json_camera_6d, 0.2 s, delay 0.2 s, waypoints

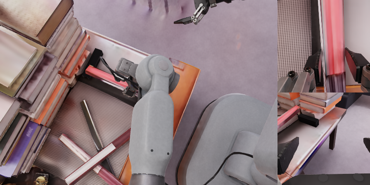R 113 -283 865, -91 19 36, -11 -97 22, 100. L -39 -20 920, -25 11 96, 41 -89 21, 35. Camera 965, 0 -23 -97
{"right": {"position": [0.113, -0.283, 0.865], "rotation": [-0.394, -0.166, -0.904, -0.108, -0.969, 0.225], "gripper": 0.100}, "left": {"position": [-0.039, -0.020, 0.920], "rotation": [-0.877, -0.447, -0.178, 0.411, -0.888, 0.205], "gripper": 0.035}}

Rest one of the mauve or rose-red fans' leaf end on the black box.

{"right": {"position": [0.113, -0.283, 0.865], "rotation": [-0.400, -0.169, -0.901, -0.097, -0.970, 0.225], "gripper": 0.100}, "left": {"position": [-0.041, -0.029, 0.928], "rotation": [-0.873, -0.455, -0.178, 0.419, -0.884, 0.207], "gripper": 0.000}}
